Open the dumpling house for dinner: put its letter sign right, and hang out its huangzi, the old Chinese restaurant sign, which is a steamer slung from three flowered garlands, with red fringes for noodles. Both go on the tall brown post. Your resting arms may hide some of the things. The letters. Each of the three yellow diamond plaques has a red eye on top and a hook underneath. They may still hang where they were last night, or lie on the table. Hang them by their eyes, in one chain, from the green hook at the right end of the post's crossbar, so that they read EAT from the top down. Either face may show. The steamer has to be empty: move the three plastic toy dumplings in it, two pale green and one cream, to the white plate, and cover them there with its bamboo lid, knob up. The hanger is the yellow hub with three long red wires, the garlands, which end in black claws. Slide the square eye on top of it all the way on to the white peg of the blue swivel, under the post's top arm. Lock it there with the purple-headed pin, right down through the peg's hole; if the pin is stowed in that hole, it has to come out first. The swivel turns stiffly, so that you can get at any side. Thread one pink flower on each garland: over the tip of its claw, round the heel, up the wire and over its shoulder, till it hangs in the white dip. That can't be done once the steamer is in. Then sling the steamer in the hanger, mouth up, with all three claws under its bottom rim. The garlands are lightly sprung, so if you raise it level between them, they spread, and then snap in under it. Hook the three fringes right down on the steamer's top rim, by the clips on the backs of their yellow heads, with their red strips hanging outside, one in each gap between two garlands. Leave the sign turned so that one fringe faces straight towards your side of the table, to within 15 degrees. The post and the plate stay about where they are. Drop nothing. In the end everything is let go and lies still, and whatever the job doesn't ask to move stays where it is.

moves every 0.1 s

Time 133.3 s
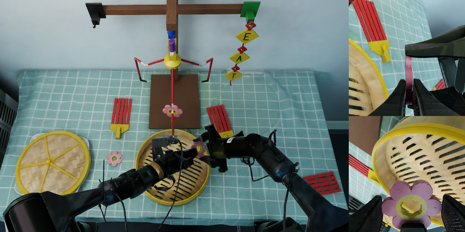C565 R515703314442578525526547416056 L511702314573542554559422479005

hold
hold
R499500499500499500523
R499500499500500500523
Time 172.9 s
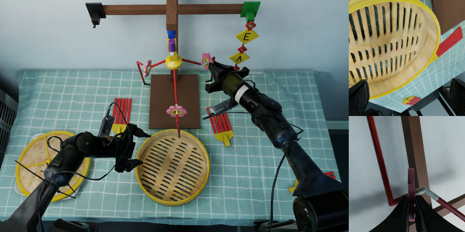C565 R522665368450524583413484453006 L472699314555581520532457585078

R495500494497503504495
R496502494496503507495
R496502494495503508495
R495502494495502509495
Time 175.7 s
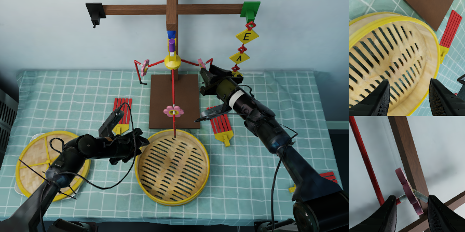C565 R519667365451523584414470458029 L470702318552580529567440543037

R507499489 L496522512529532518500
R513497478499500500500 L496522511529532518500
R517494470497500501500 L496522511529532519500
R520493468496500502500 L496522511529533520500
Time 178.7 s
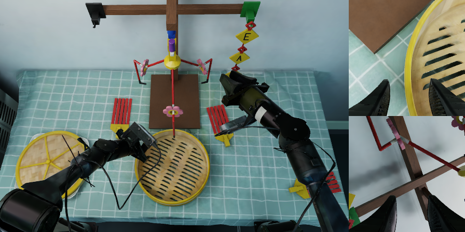C565 R530649348450522584415466459029 L469724331544577545571501429037

L507504509501501499500
L507503509
L508503508
L506501506
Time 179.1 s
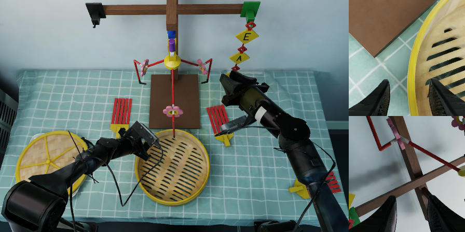C565 R530649348450522584415466459029 L470727333544578545571501429037

L506501505
L506501506
L506503506500500499500
L506502506
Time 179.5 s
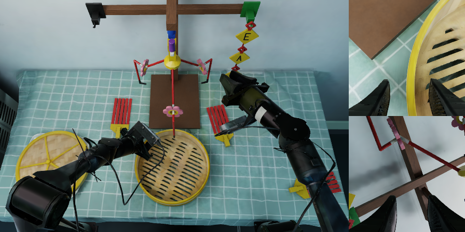C565 R530649348450522584415466459029 L472729334544578545571501429037

L505500505
L504498504
L503496504
L503496504
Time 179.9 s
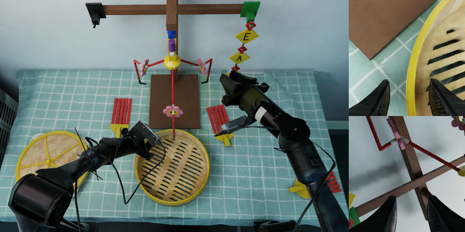C565 R530649348450522584415466459029 L472730334544578545571501429037

L503496504
L502496503
L502497502
L501498501
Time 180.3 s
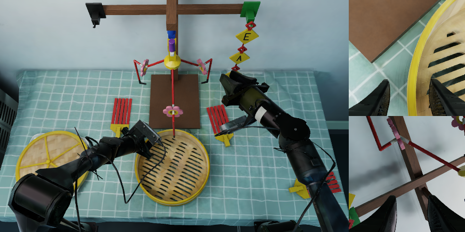C565 R530649348450522584415466459029 L472729335544577545571501429036

L501498501
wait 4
L501500499500500499464
L501500499500500499464
L500500499500500500478
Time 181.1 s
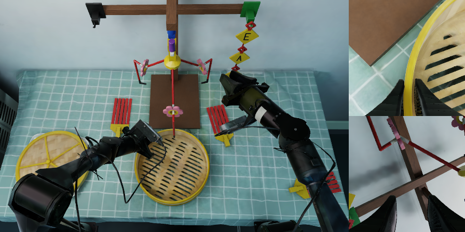C565 R530649348450522584415466459029 L473728335545577545570501429008

L499501499500500500493
L499501499500499500493
L499501499500500500493
hold
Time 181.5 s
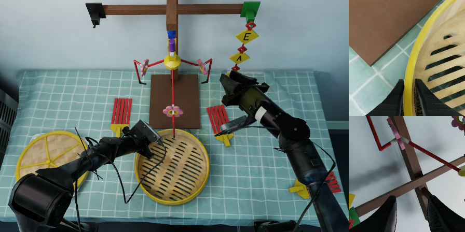C565 R530649348450522584415466459029 L473728335545577545570501429008

hold
L499493498499499500493
L499485497498498500493
L499477498498498499493
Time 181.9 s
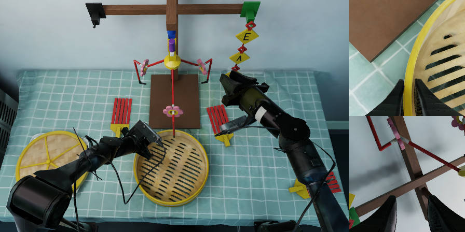C565 R530649348450522584415466459029 L472728334544578544570501429008

L500470501
L500466508500494498493
L499465513500489497493
L494471520500482498493
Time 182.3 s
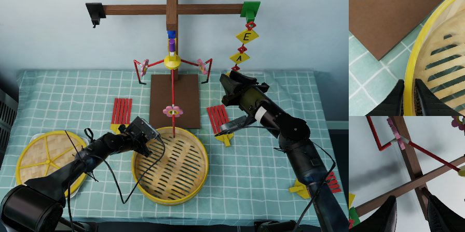C565 R530649348450522584415466459029 L470722335540580545573501432008

L491477525500478499493
L490482529500476498493
L491484532500475498493
L493487533501474497493
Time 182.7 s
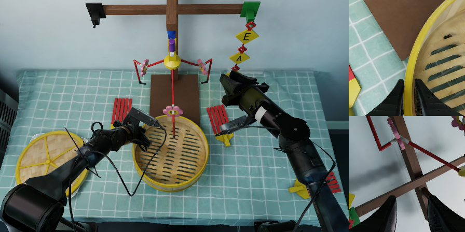C565 R530649348450522584415466459029 L466719341526583550587502451008

L494487533502473497493
L495486533503472497493
L496485534504471496493
L497483534507469496493
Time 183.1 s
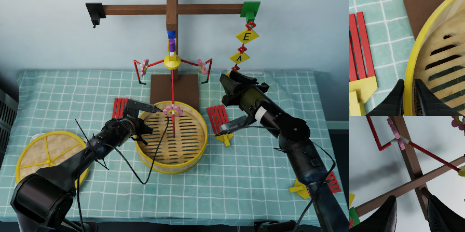C565 R530649348450522584415466459029 L461720348508584553598505479008

L498481533509467496493
L502478530511469496493
L505475526512471496493
L508467519510482495493
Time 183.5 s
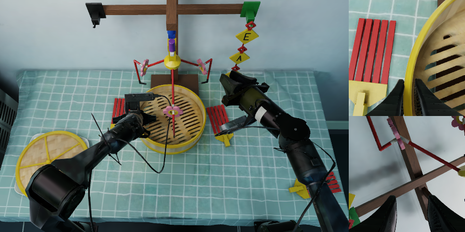C565 R530649348450522584415466459029 L459718354486581558599508512008

L509460514508491495493
L510457511507497494493
L510456510507499493493
L511456509508500492493
